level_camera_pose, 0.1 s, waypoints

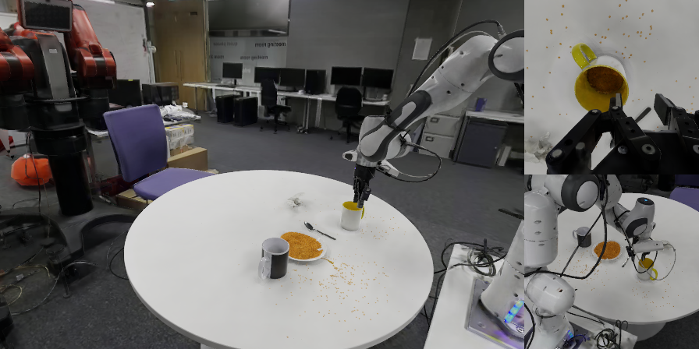R 395 522 1001, -2 100 0, -1 0 -100, 46. Camera 659, 1 38 92, 100 -3 0
R599630500498600500499500400046

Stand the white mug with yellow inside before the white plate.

R600631502500600500501500400046
